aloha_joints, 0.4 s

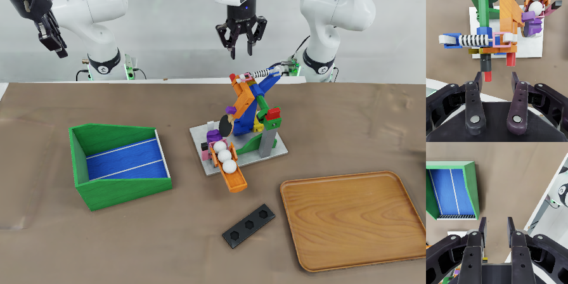R joints 17 -37 -14 -126 -1 89 80, 349 -394 340, -4 13 -99, -96 -29 0, 29. L joints -34 -25 -25 -127 0 107 -67, 277 68 269, 16 8 -98, 27 -96 -3, 46. Camera 1030 -45 896, -58 3 -82, 2 100 2
[-0.600, -0.435, -0.443, -2.211, -0.005, 1.869, -1.177, 0.53, 0.288, -0.642, -0.241, -2.207, -0.014, 1.558, 1.404, 0.33]

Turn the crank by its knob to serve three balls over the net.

[-0.651, -0.596, -0.530, -2.519, -0.027, 2.079, -1.299, 0.53, 0.288, -0.642, -0.241, -2.207, -0.014, 1.558, 1.404, 0.32]
